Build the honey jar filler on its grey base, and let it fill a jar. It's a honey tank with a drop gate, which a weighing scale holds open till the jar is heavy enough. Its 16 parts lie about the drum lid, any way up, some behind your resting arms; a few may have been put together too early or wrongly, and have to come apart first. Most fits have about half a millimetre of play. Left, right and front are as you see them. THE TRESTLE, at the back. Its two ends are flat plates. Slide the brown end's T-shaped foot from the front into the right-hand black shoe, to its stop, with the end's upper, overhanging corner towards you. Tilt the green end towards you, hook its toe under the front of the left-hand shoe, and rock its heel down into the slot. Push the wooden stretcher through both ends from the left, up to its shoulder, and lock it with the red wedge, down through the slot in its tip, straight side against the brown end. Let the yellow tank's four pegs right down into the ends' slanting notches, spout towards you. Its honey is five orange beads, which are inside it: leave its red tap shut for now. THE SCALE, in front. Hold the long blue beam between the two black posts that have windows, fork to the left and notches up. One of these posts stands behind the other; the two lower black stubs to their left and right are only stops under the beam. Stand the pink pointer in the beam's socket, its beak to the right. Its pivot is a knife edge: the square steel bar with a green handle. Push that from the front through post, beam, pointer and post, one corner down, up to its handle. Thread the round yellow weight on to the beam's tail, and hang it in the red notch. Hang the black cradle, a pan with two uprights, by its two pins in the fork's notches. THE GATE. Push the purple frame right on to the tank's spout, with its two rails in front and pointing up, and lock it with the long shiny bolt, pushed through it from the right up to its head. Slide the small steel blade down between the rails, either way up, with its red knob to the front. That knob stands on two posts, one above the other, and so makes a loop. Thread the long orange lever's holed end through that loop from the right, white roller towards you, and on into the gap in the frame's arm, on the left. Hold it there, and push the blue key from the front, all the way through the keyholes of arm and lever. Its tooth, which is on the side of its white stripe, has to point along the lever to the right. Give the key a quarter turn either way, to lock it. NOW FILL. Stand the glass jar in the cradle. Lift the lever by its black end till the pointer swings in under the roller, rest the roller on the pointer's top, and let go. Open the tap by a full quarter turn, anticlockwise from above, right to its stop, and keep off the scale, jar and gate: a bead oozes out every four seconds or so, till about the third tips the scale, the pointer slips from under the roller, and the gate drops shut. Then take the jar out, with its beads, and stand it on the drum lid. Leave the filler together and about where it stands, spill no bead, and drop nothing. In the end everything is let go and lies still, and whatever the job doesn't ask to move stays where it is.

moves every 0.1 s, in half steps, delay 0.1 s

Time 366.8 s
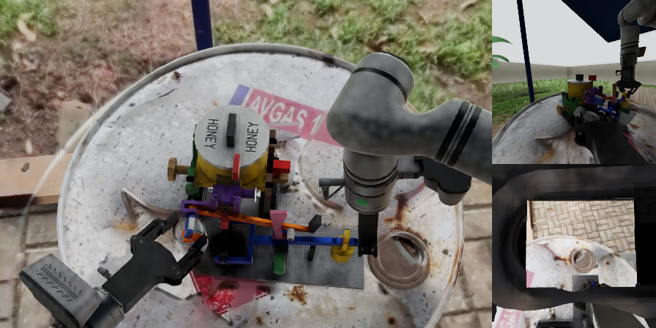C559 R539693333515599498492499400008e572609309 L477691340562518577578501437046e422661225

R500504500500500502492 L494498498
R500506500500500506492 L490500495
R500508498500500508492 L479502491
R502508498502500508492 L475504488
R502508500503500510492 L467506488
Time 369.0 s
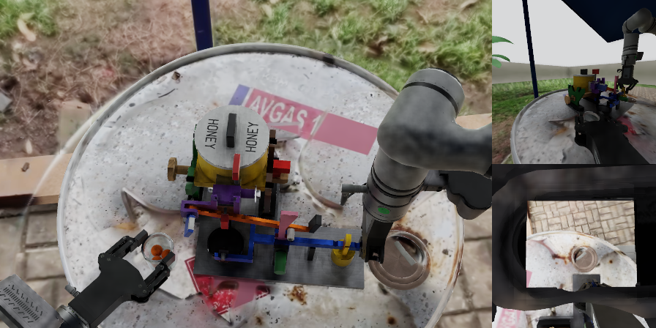C559 R539697333501600500492500400008e583613306 L466697335562517577578501437046e422660224

R500500500500500500512 L500500500500500500513
R502500502500500500509 L500500500500500500511
R500500502
hold
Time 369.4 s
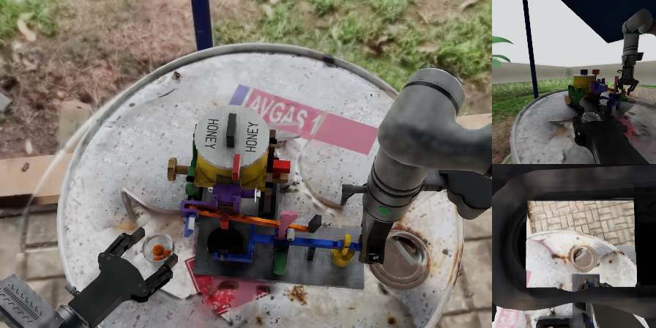C559 R539697333501600500492500400018e583612306 L466697335562517577578500437057e422660224

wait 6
R500482500 L489498487
R500464500 L476494471
R500454502 L468494464
R500456500 L472494468
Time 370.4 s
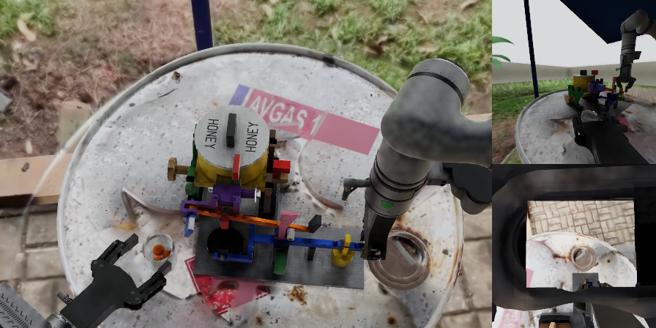C559 R539693333501600500492500400018e583610306 L463696332562517576578500437057e421659222

R500464500 L478494473
R500470500 L483494479
R500482500 L489498487
R500486500 L491498491
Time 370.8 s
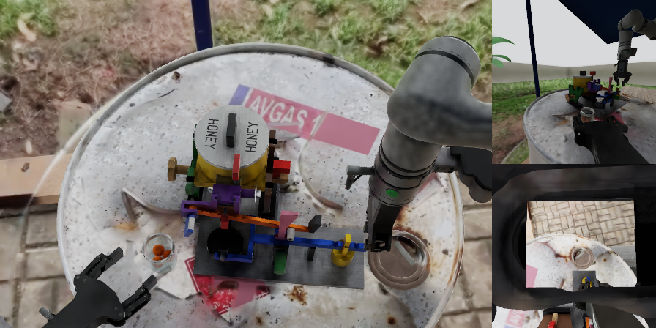C559 R539686333501600500492500400018e583607306 L459695327562517576578500437057e421657218

R500486500 L491498489
R498482500 L489498487
R498482500 L489498489
R500484500 L487498489
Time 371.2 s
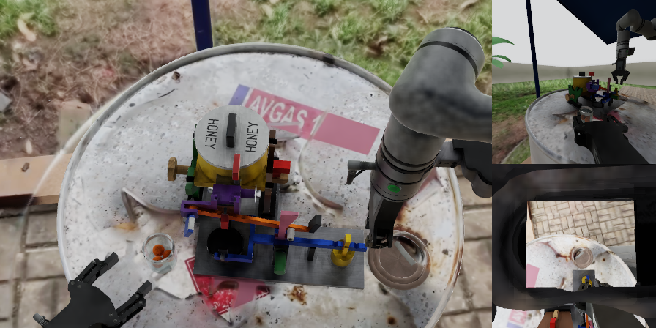C559 R539683333501600500492500400018e583605306 L457695324562517576578500437057e421656217

R500486500 L489498489e508500494
R500490500 L494500492e510502495
R500496500
hold
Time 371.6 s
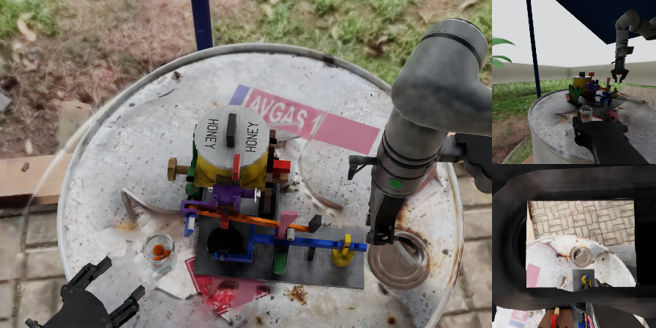C559 R539681333501600500492500400018e583604306 L456694323562517577578500437057e421655216

hold
hold
hold
hold
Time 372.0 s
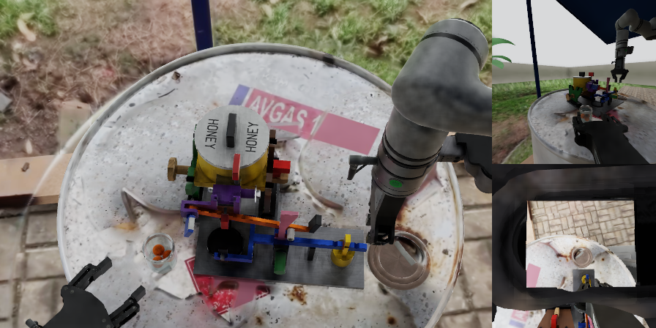C559 R539681333501600500492500400018e583604306 L456694323562517577578500437057e421655216

hold
hold
hold
hold
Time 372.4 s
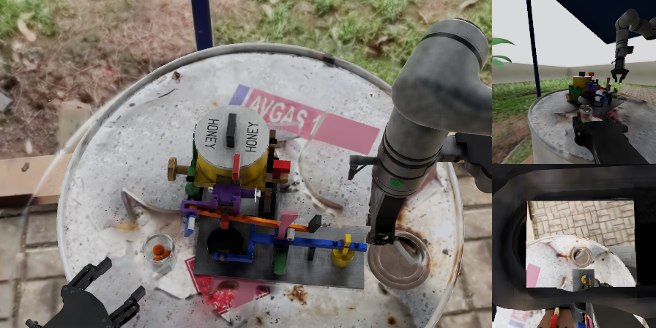C559 R539681333501600500492500400018e583604306 L456694323562517577578500437057e421655216

hold
hold
hold
hold
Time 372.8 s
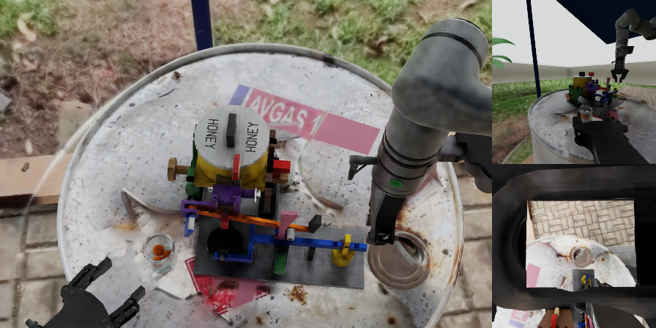C559 R539681333501600500492500400018e583604306 L456694323562517577578500437057e421655216

done
